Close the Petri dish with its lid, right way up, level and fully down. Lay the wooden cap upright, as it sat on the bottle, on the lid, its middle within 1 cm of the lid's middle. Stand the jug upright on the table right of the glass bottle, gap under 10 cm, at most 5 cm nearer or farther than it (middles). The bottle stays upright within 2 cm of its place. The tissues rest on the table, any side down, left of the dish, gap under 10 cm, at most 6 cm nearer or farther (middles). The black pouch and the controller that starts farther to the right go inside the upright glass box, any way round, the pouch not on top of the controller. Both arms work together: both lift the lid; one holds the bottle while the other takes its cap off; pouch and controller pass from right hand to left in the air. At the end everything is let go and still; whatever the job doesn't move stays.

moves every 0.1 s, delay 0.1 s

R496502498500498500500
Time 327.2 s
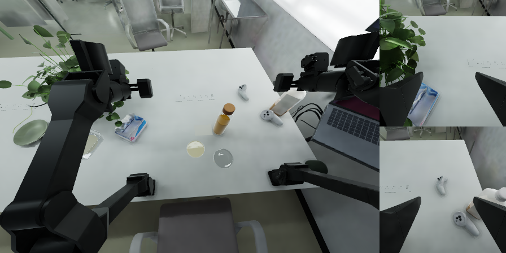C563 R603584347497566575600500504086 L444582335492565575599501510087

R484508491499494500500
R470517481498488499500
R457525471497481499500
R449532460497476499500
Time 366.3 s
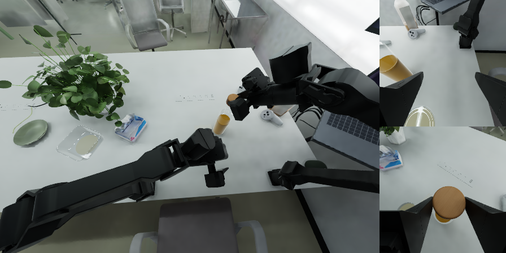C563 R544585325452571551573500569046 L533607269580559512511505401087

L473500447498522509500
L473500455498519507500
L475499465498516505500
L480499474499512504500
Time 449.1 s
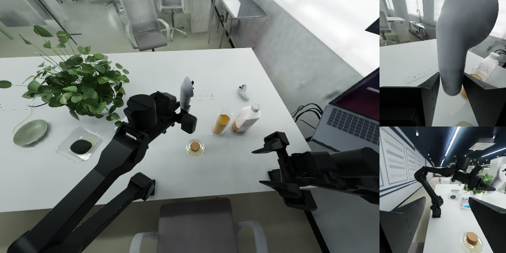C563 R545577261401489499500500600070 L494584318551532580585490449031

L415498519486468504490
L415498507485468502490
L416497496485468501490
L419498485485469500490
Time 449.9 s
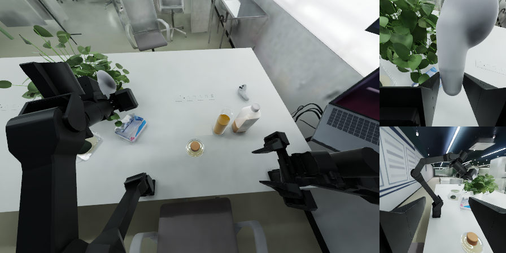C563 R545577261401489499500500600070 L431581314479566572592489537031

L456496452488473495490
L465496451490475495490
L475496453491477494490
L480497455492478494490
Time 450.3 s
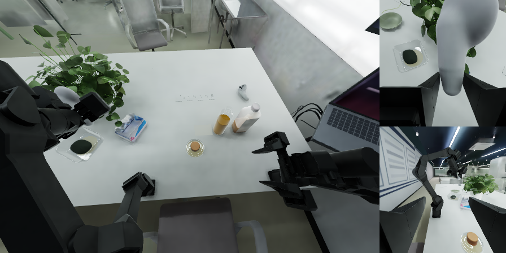C563 R545577261401489499500500600070 L414579295461578549571491569031

L487497459493481494490
L492497464494484494490
L496497470495487495490
L497498477496489496490
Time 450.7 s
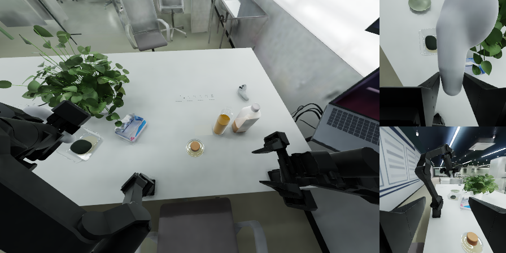C563 R545577261401489499500500600070 L409577280457585532551493586031

L498499483498492497490
L500500491499496498490
L500500496
hold
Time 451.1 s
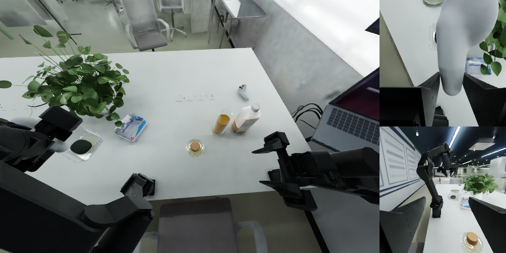C563 R545577261401489499500500600070 L408576274457587525542494591031

hold
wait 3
L495502503
L483509511498500498490
L466520521497499496490
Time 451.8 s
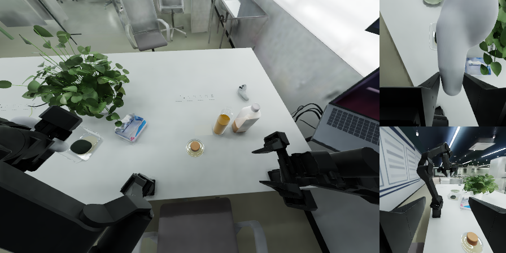C563 R545577261401489499500500600070 L407577275458587525542494591031

L453532530496500494490
L444545535495500493490
L443557536494500493490
L446567534494499493490
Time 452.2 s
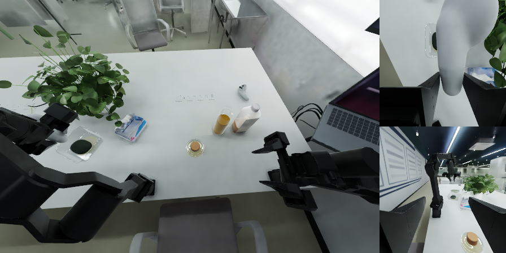C563 R545577261401489499500500600070 L388592286466592520541496591031

L453573530494499492490
L461575525495499492490
L471568518496500494490
L481555512496500496490
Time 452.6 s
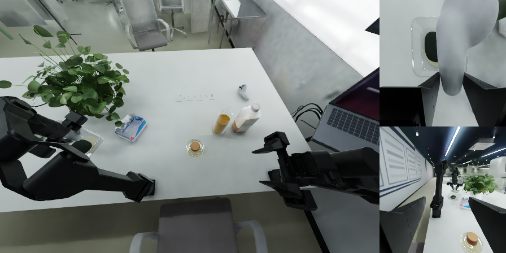C563 R545577261401489499500500600070 L371621297476596512541499591030

L491534506497500497490
L497513502
L499503500
hold
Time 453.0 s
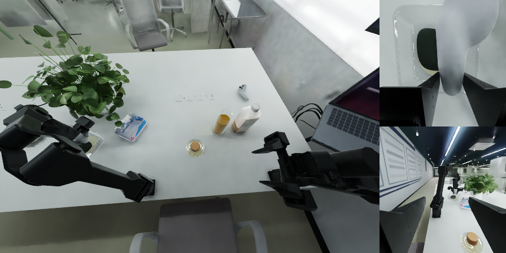C563 R545577261401489499500500600070 L367633300479597509541500591030

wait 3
L500501502500500500508
L500503502
L500504502500499500500
L500504502
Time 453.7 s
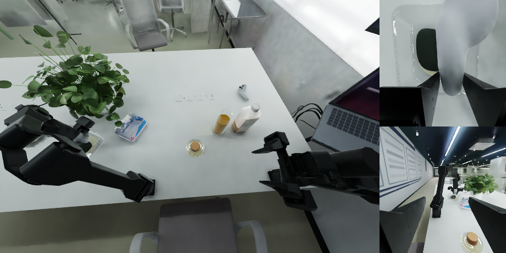C563 R545577261401489499500500600070 L367634300479597509540500591031

L501504502500499500500
L501505501
L500505501500498500500
L500504502
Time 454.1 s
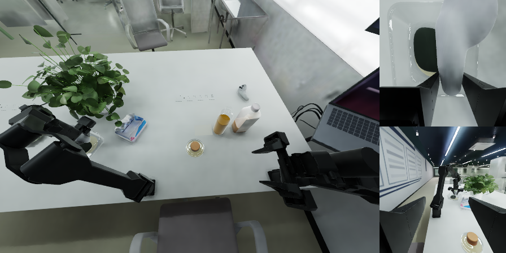C563 R545577261401489499500500600070 L367635301479597509539500592032

L500505502
L500503502
L500504500
L500504500
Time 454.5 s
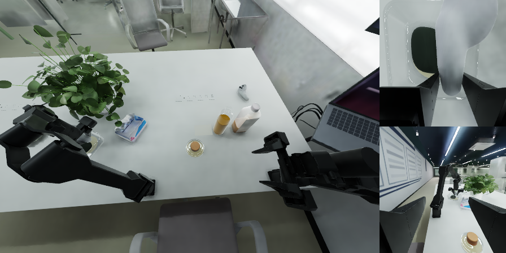C563 R545577261401489499500500600070 L367637302479597509538500592032

L501506500
L500505499
L500505499
L500504500
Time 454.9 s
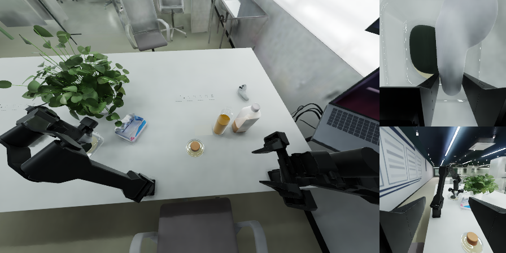C563 R545577261401489499500500600070 L367638302479597509538500592032

L500504500
L500504500
L501505499
L501505500
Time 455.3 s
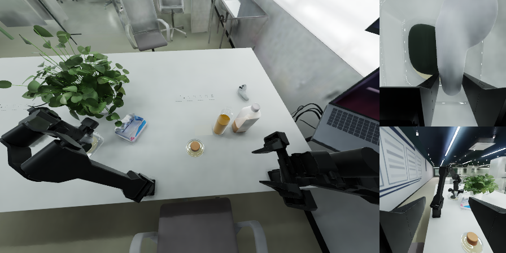C563 R545577261401489499500500600070 L367640302479597509538500592032

L500505500
L500504500
L500504499
L500504500
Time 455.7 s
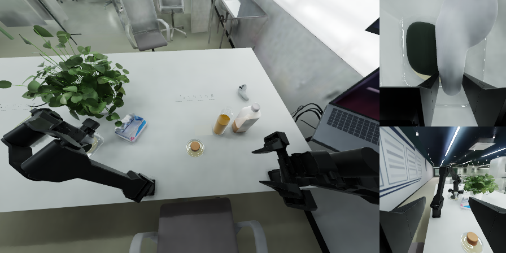C563 R545577261401489499500500600070 L367641302479597509538500592032

L500505499
L500505500
L500506499500499500508
L501504500
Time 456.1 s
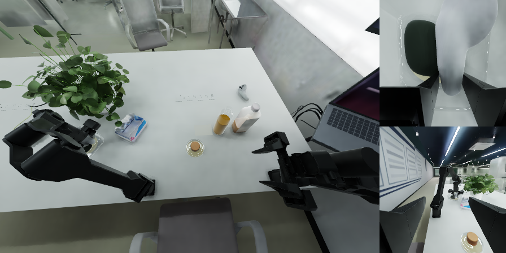C563 R545577261401489499500500600070 L367643302479597509538500592032

L501504499
L500504500
L500505500
L500505500
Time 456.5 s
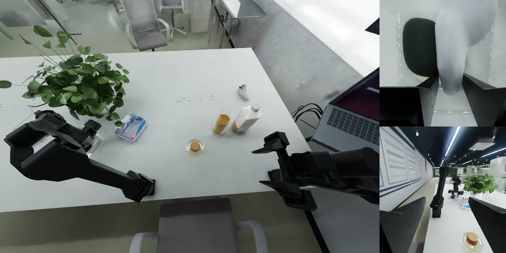C563 R545577261401489499500500600070 L367644302478597509538500593033

L501506499
L501505499
L500500500
L500500500
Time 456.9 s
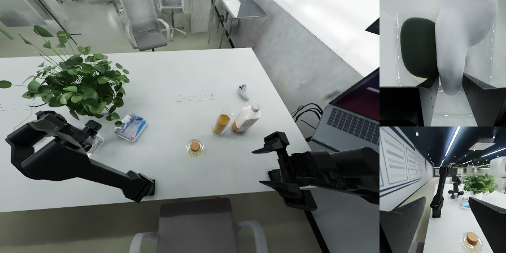C563 R545577261401489499500500600070 L367645302478597509538500593033

hold
hold
L501502500
hold
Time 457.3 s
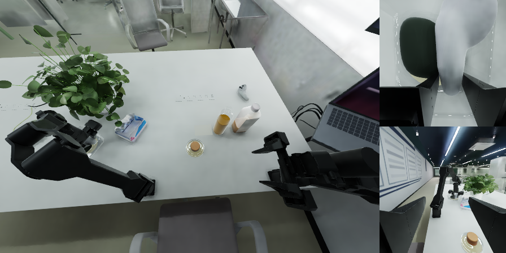C563 R545577261401489499500500600070 L367645302478597509538500593033

L501501500500500500518
L500501499500500500518
L501501499500500500511
hold
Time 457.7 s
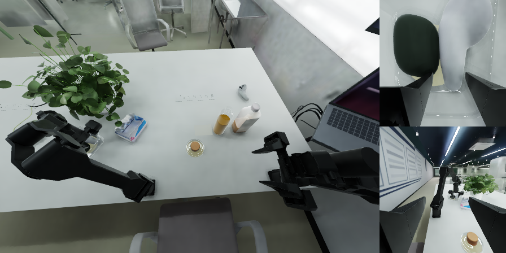C563 R545577261401489499500500600070 L367645302478597509537500593051

hold
hold
hold
L500476500
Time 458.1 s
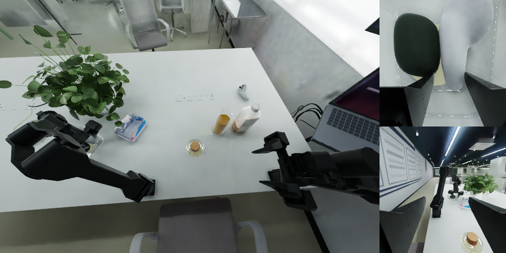C563 R545577261401489499500500600070 L367646302478597509537500593049

L500453500
L500454501501500501521
L501469500500500500521
L500487500500500500509
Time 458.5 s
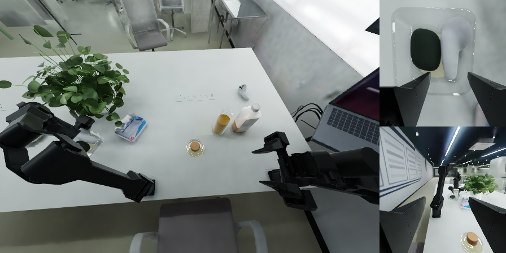C563 R545577261401489499500500600070 L367632302478597509537500593068

L500495500
hold
hold
hold
